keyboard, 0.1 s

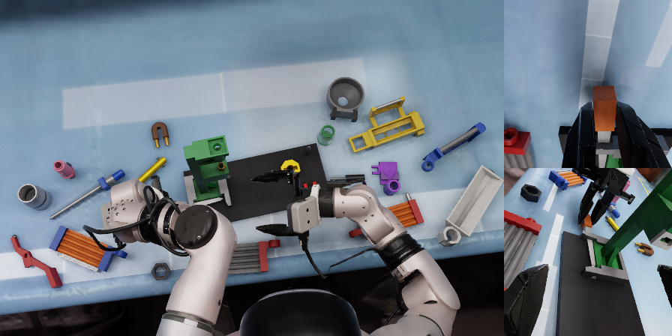R 14 860 181, -96 28 5, -9 -47 88, 83. L -160 933 180, 21 98 6, -28 0 96, 16. Camera 952, 0 96 28, 100 0 0

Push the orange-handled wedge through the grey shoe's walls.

L> x16
